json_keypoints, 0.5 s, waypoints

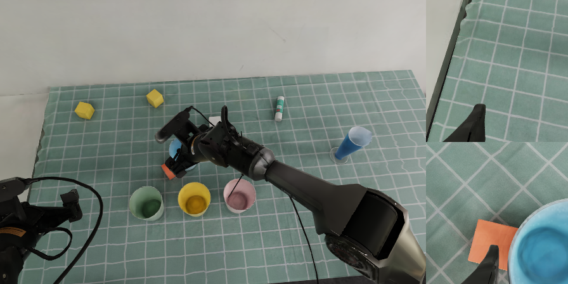R 376 90 67, 33 34 -88, 71 -70 0, 87. L 238 356 172, 63 15 -76, 23 -97 -1, 100. Camera 95 41 694, 43 -3 -90, -7 -100 0
{"right": {"points": [335.7, 49.3, 172.9, 337.3, 127.7, 67.5, 413.9, 52.7, 67.3]}, "left": {"points": [162.9, 337.2, 263.7, 251.6, 297.5, 171.4, 224.6, 414.0, 172.8]}}

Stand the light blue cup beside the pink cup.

{"right": {"points": [346.2, 12.5, 194.5, 356.3, 83.9, 89.0, 417.8, 21.2, 89.1]}, "left": {"points": [162.7, 337.5, 263.7, 251.6, 297.2, 171.5, 224.6, 414.5, 172.7]}}
